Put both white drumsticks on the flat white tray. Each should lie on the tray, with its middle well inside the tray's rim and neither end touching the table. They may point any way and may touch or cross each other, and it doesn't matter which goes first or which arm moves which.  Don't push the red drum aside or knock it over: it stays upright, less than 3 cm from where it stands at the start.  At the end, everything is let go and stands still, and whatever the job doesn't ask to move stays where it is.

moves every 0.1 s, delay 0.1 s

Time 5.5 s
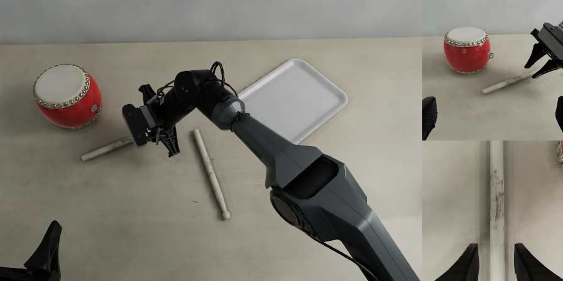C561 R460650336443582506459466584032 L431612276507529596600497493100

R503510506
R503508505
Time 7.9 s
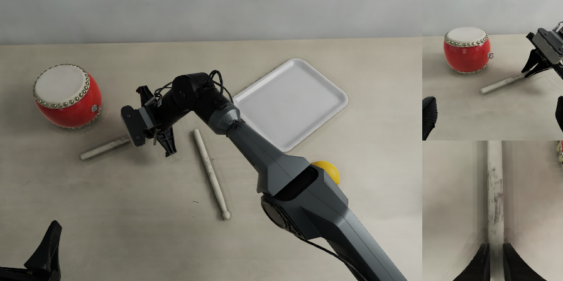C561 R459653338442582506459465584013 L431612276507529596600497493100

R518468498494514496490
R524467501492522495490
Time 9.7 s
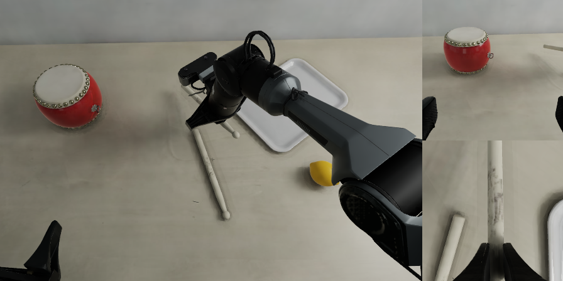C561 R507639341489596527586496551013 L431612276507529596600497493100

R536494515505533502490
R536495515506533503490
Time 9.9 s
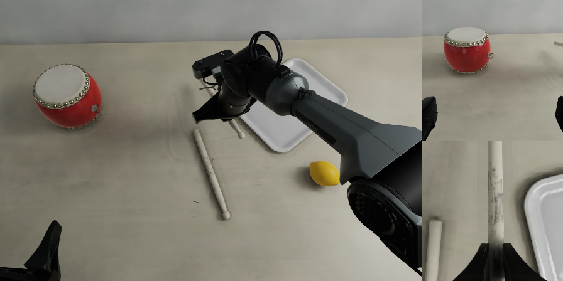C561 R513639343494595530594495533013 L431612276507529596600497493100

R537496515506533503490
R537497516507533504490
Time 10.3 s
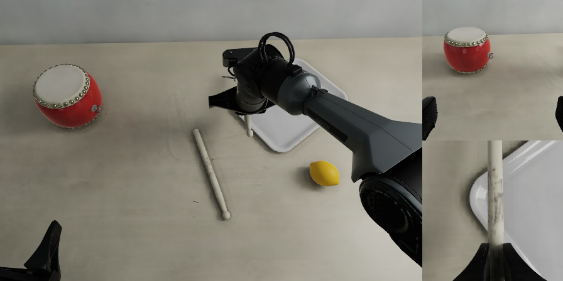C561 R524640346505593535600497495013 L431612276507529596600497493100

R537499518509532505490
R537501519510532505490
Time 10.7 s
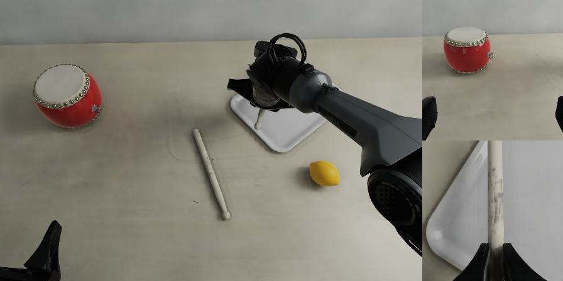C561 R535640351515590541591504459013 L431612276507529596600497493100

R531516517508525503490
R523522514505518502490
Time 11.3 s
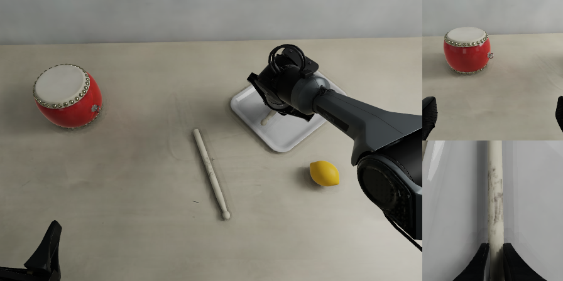C561 R544650355524589540576509436013 L431612276507529596600497493100

R502500506
R502499506
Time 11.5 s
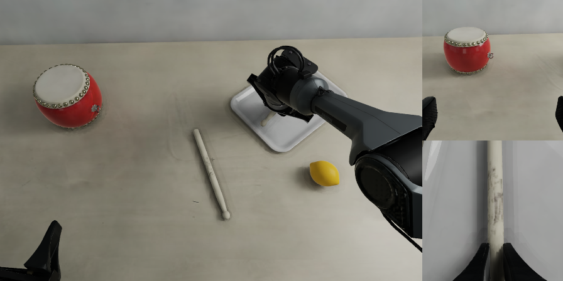C561 R544650355523589540576509436013 L431612276507529596600497493100

R502499505
R502499505
R502499504
R502499504
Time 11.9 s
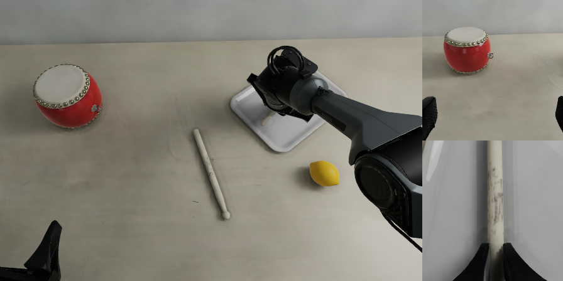C561 R544650356523588541577509436013 L431612276507529596600497493100

R502499503
hold
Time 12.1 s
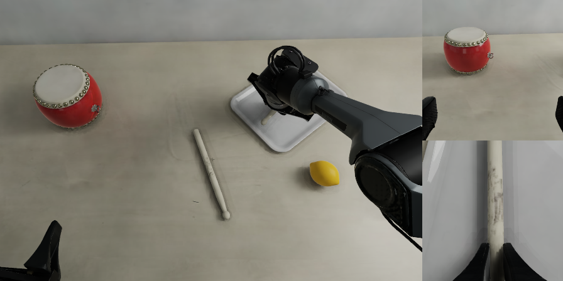C561 R544650356524588541577509436013 L431612276507529596600497493100

hold
hold
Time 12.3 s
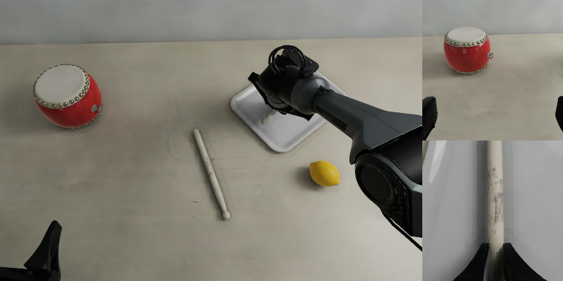C561 R544650356524588541577509436013 L431612276507529596600497493100

hold
R500500500500500500520
R500500500500500500520
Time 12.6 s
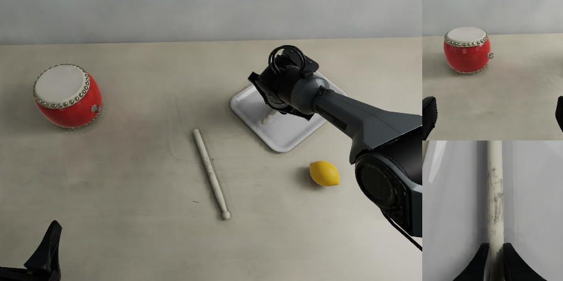C561 R544650356524588541577510436017 L431612276507529596600497493100

R500500499500500500514
hold
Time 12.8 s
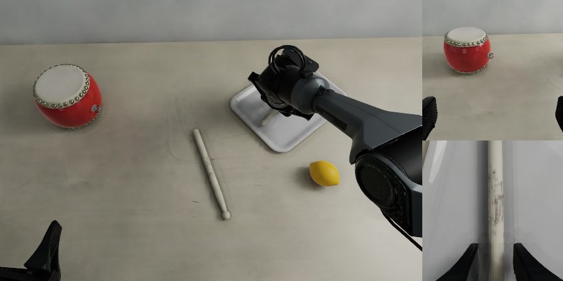C561 R544650356524588542577510436031 L431612276507529596600497493100

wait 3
R500499499
R500498499
R495487494500496500500
R490476489500492501500
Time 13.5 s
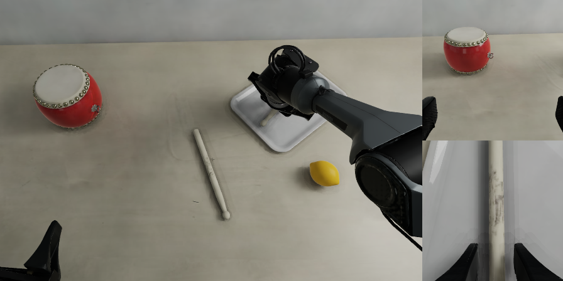C561 R545650356523588542577509437031 L431612276507529596600497493100

R474472473498482500500
R457474459496474500500
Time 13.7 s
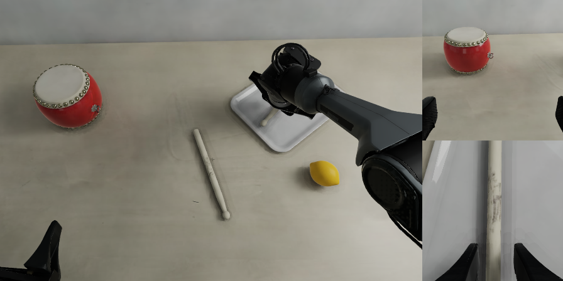C561 R544645354521588543581509442031 L431612276507529596600497493100

R445485449494468499500
R442494445493466498500
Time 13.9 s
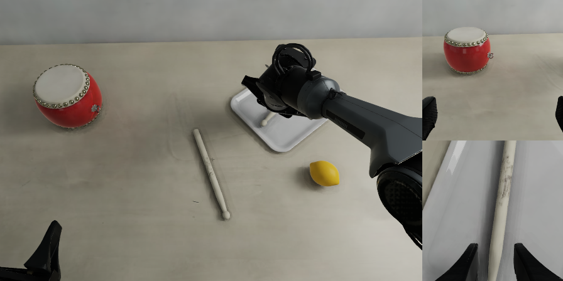C561 R535641346514589543590506457031 L431612276507529596600497493100

R445500445493465498506
R447503445493466498506
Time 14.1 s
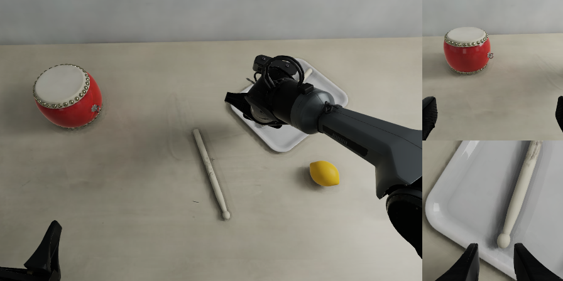C561 R527641337508591541597503475034 L431612276507529596600497493100

R448506446494466498500
R448508447494466498500
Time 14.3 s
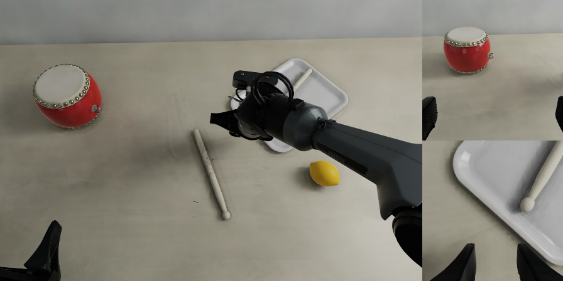C561 R519642329501592539600501494037 L431612276507529596600497493100

R455512453495470498500
R461514460495474498500
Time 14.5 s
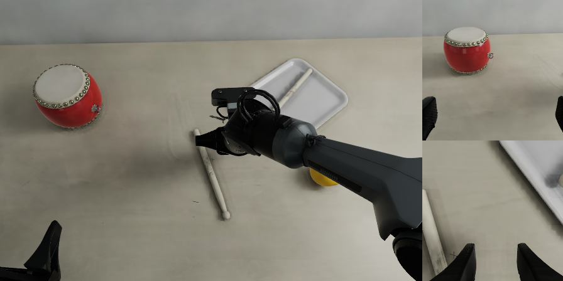C561 R511644321496594535599499513037 L431612276507529596600497493100

R472515471496481498500
R480516478496486498500
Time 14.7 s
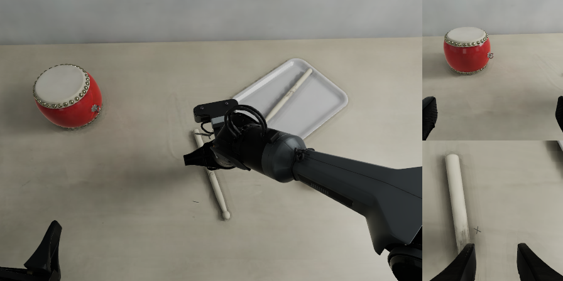C561 R506646317493594533597499525037 L431612276507529596600497493100

R489514486497492499500
R495510491497496499500
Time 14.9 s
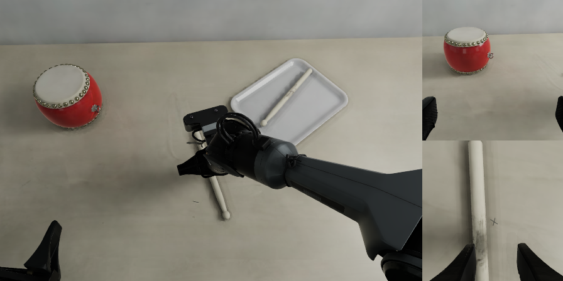C561 R504648315492595532595498531037 L431612276507529596600497493100

R497506494
R497505495
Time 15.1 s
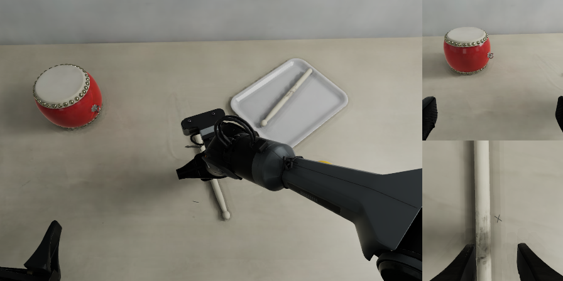C561 R504648314492595531595498532037 L431612276507529596600497493100

R498504495
R497503495
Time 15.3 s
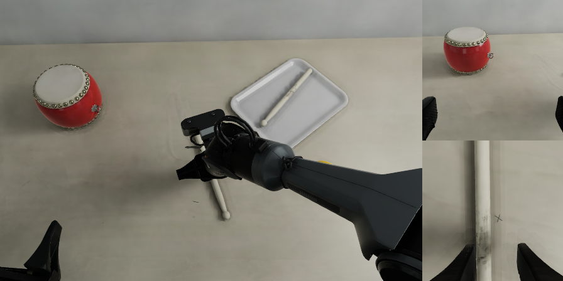C561 R504649314492595531595498532037 L431612276507529596600497493100

R498503496
R499502497
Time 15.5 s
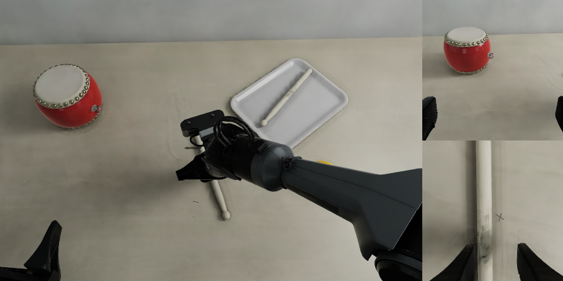C561 R503649313492595530595498532037 L431612276507529596600497493100

hold
hold
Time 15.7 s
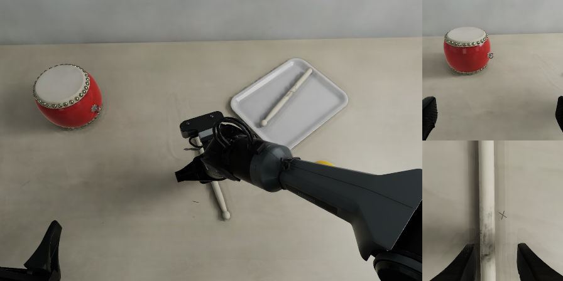C561 R503649313492595530595498532037 L431612276507529596600497493100

hold
R499503499
R497505498
R496506498
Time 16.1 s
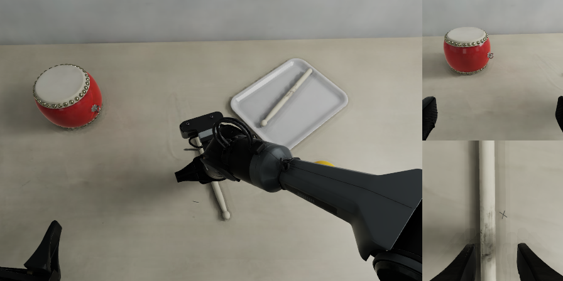C561 R503650313492595529595498533037 L431612276507529596600497493100

R495506499
R495506501
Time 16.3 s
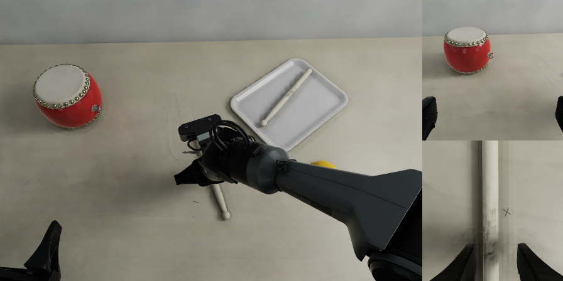C561 R502651312492596528594498533037 L431612276507529596600497493100

R495504502
R496504503
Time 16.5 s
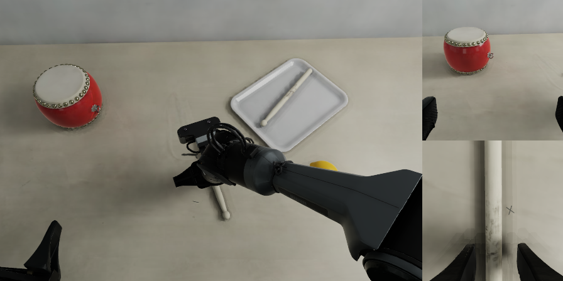C561 R502653311493596528595498533037 L431612276507529596600497493100

R496505503
R497505504
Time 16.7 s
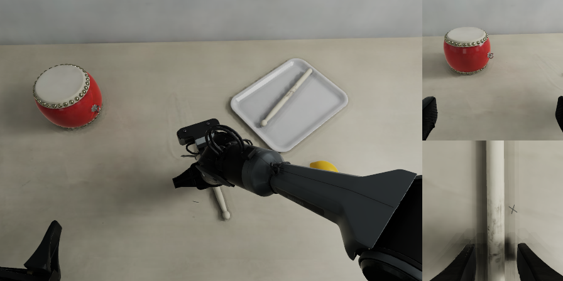C561 R502654311492596528595498532037 L431612276507529596600497493100

R498506504
R499506503
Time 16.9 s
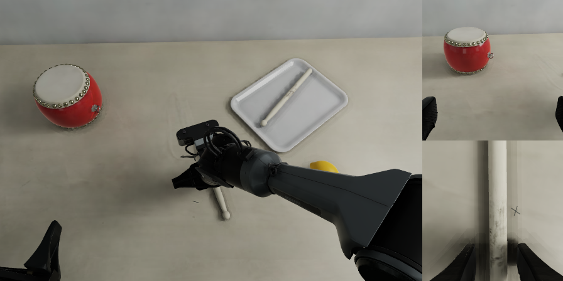C561 R501655312492596528595498532037 L431612276507529596600497493100

R500506503
R501509502
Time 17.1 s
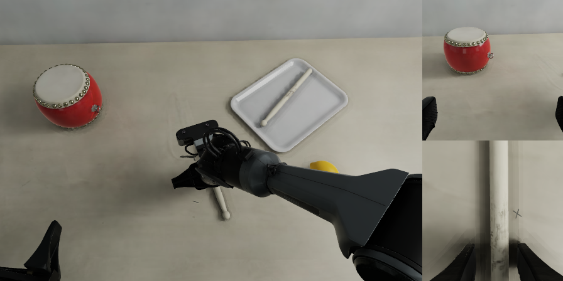C561 R501655312491595529595499532037 L431612276507529596600497493100

R500500500
R500500500
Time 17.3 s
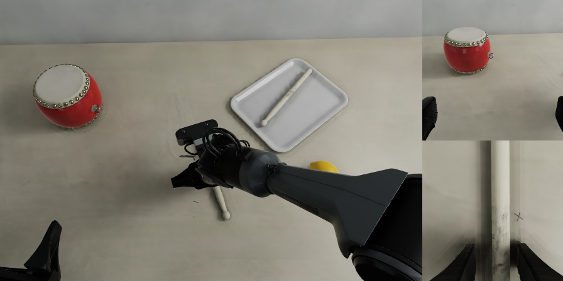C561 R500655312491595530595499532037 L431612276507529596600497493100

hold
hold
R503500500500500500463
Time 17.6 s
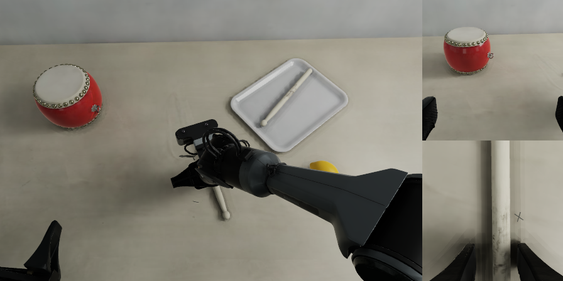C561 R500655312491595530595499532037 L431612276507529596600497493100

R505500501500500500463
R505500501500500500478
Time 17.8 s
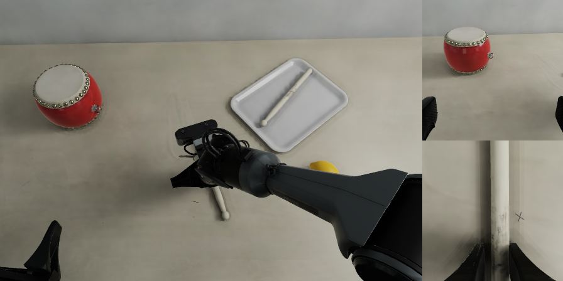C561 R500655312491595530595499533014 L431612276507529596600497493100

R505500501500500500486
R505492501500501500486
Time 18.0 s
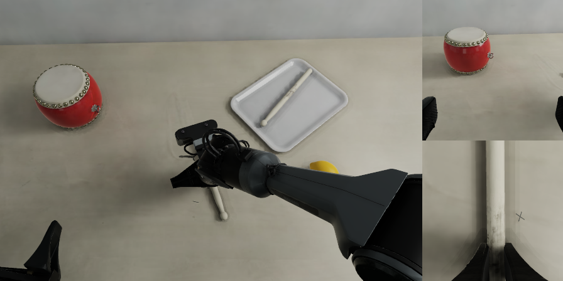C561 R500655312490595530595499533014 L431612276507529596600497493100

R506484502500501500486
R515471509500506500490
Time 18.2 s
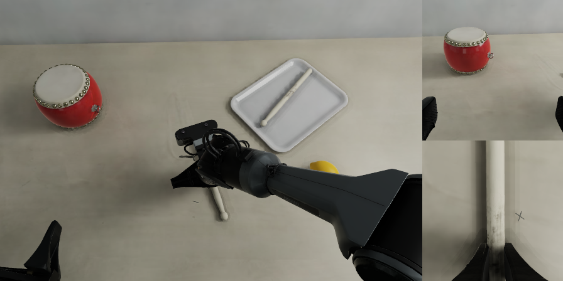C561 R501654312491595529594499533014 L431612276507529596600497493100

R523459518500511502490
R540458534502521504490
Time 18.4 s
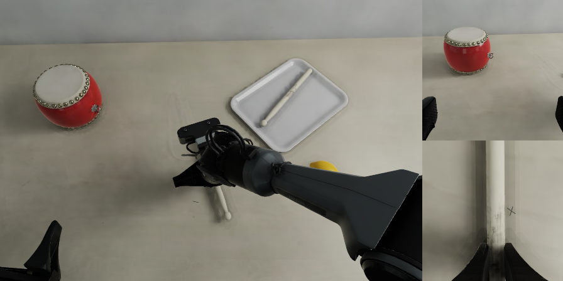C561 R504650313493596528596498529014 L431612276507529596600497493100

R553463546503527505490
R562473552503533505490
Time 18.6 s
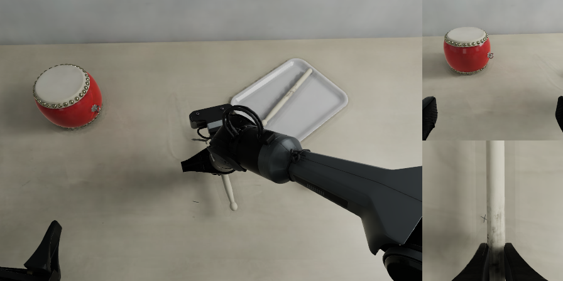C561 R511645319495595530599500516014 L431612276507529596600497493100

R566480553502534505490
R567485553503534505490
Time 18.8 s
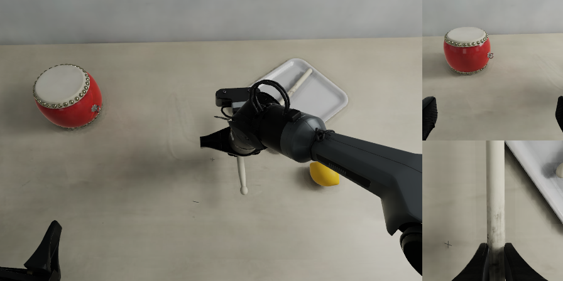C561 R522642327499595531600502496014 L431612276507529596600497493100

R568490553503534504490
R568498552502534504490
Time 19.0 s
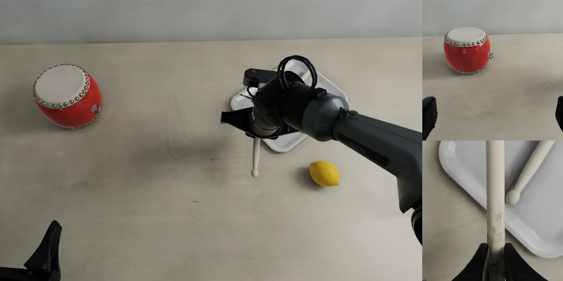C561 R532640335502595532597505477014 L431612276507529596600497493100

R568504551502534503490
R561510545502530502490
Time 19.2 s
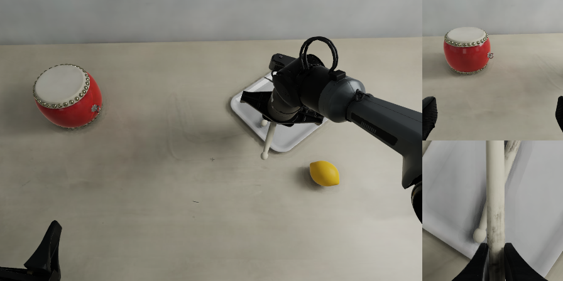C561 R543642343507595531591507459014 L431612276507529596600497493100

R553514539502526502490
R537518527502518501490
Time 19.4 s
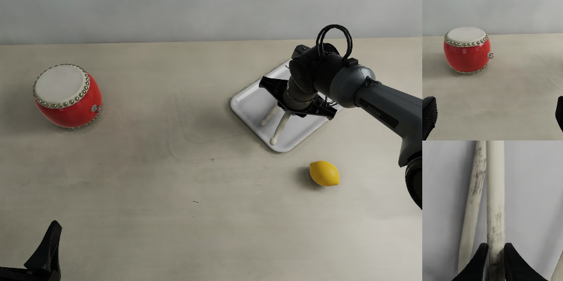C561 R551645350510595530583508445014 L431612276507529596600497493100

R525519518502512501490
R514514511502506500490
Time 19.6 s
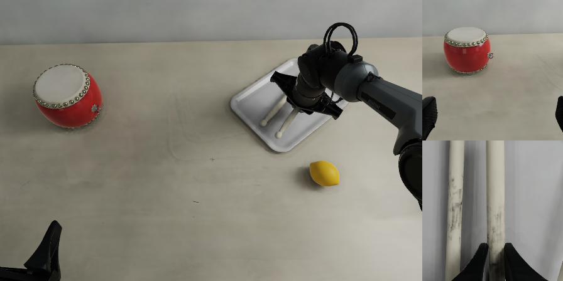C561 R556650352513595528578508438014 L431612276507529596600497493100

R507508510503503500490
R504501509503501500490
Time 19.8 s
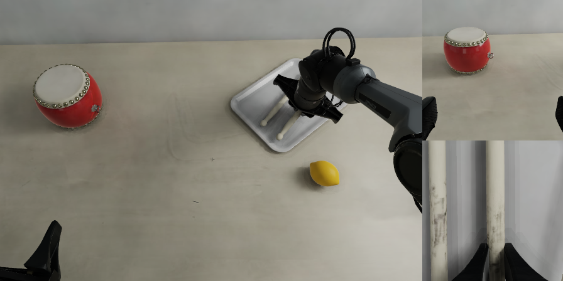C561 R557652352513595528577508437014 L431612276507529596600497493100

R503497508503501500490
R504497506
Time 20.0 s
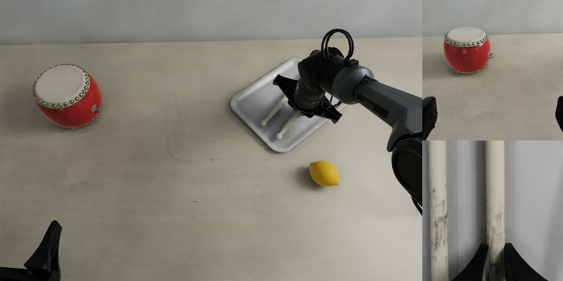C561 R557652353513595528577508437014 L431612276507529596600497493100

R503497506
R504497506
R504497505
R503497505
